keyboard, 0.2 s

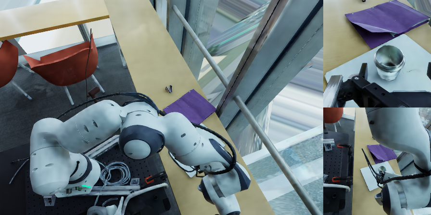R 223 965 293, -9 52 85, 99 0 11, 88. Camera 1107, 0 86 51, 100 0 0

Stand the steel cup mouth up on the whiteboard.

esc
